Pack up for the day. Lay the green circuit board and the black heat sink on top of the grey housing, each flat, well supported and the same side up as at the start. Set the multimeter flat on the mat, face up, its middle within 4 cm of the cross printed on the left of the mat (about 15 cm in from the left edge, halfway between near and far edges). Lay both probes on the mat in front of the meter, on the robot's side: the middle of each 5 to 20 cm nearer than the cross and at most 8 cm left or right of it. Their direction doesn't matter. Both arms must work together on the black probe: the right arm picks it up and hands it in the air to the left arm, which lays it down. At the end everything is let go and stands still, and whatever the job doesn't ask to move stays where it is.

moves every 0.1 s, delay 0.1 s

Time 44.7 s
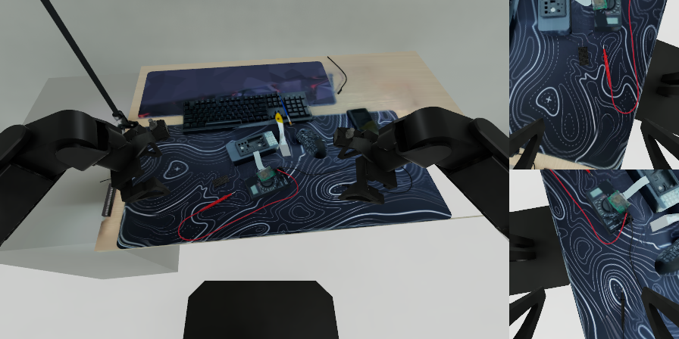C560 R548611309457590507517500599099e624578253 L452612312541590516536500407099e386574243

B520499500
B520499500
B520499500
B520499500
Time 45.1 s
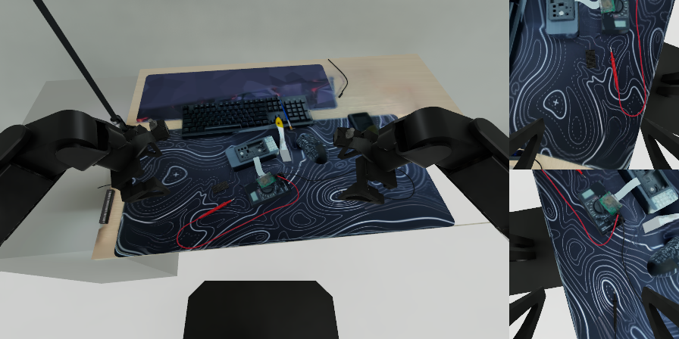C559 R547609309457590507517500599099e623575253 L451610312541590516536500407099e385571243

B521498500
B521498500
B521498500
B520498500
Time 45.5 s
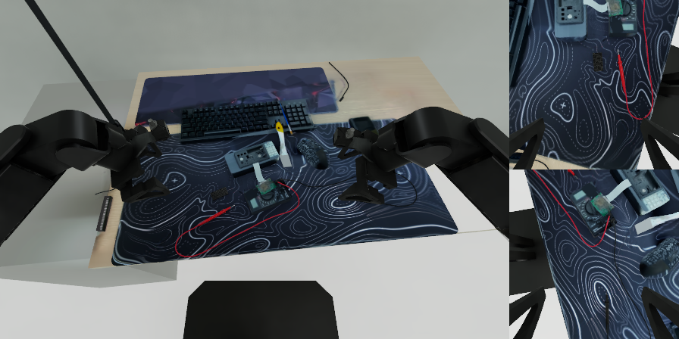C559 R548605309457590508519500598099e622571251 L452606313541590515535500406099e384567245

B520499500
B515499500
B510499500
B506499500
